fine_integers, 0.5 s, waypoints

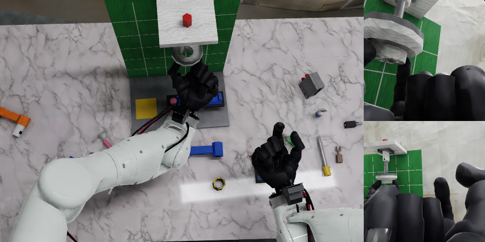R 395 -269 283, 68 -39 63, -67 -67 31, 19, tips -12 -143 194, -2 -162 187, -30 -137 94, -13 -136 82, 2 -128 80. L 584 -47 287, 54 36 76, 57 -82 -1, 36, tips -38 143 188, -25 178 183, -29 139 85, -18 136 76, 1 130 70. Camera 165 -24 1124, 29 0 -96, -2 -100 0
39511,-26912,28333,10912,-648,20368,1922,-1242,-14334,19447,-226,-16242,18700,-2969,-13747,9448,-1329,-13625,8247,191,-12837,8015,58362,-4676,28654,-8861,-2633,-23963,3609,-3849,14250,18832,-2506,17822,18333,-2892,13879,8550,-1792,13570,7556,95,13021,6957

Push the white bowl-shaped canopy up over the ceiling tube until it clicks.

39511,-26906,28337,10905,-659,20364,2226,-1224,-14344,19438,-215,-16218,18683,-2969,-13747,9448,-1330,-13625,8247,189,-12839,8013,58486,-4526,34052,-8826,-2723,-23957,0,-3893,14261,18830,-2552,17893,18364,-2892,13879,8549,-1792,13570,7556,95,13021,6956
